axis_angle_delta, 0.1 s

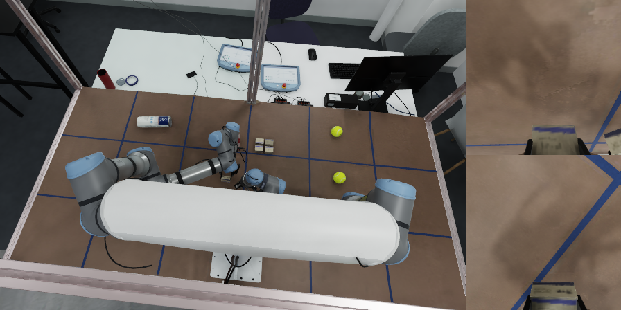R 374 1 73, 21 17 -96, -57 82 2, 52. L 397 100 76, -66 5 -75, -7 -100 0, 52. Camera -162 29 1573, 43 3 -90, 9 -100 1

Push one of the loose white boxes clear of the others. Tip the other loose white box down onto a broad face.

right position: 0.6 -4.2 -0.1; rotation: -0.05 0.00 -1.00 10.4; gripper: 1.2
left position: 0.3 1.1 -0.5; rotation: -0.08 -1.00 0.03 18.8; gripper: 1.3
